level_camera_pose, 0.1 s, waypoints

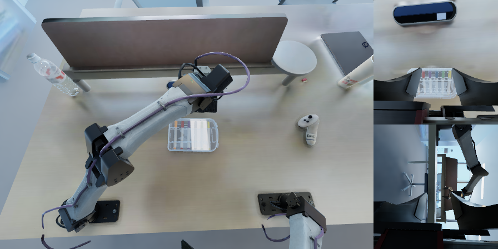R -10 614 -214, -75 0 66, -2 -100 -2, 68. L 42 538 287, 1 84 55, 100 1 -3, 86. Camera 625, 0 93 36, 100 0 0
R498653197425500566498400498068 L511634322501584555600501497086

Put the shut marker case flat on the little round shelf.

R498653197424500565499400499069 L509644324500584554600501498087
